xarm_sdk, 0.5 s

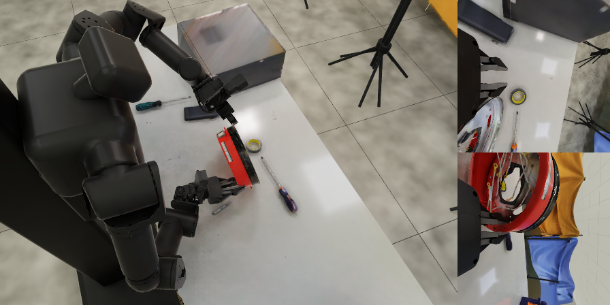R 330 -97 104, 98 -13 -12, -13 -99 -2, 16. L 416 175 111, 39 -5 -92, 12 -99 11, 29. Camera 81 -566 1189, 21 48 -85, 92 -39 0
right.set_servo_cartesian([330.0, -97.1, 104.1, -171.3, -83.2, -16.3])
right.set_gripper_position(127)
left.set_servo_cartesian([415.8, 174.5, 111.1, 173.5, -22.2, 9.1])
left.set_gripper_position(234)

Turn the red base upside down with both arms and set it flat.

right.set_servo_cartesian([330.0, -97.1, 104.2, -171.0, -83.0, -16.6])
right.set_gripper_position(0)
left.set_servo_cartesian([320.9, 171.0, 85.0, 167.5, -55.3, 11.5])
left.set_gripper_position(293)
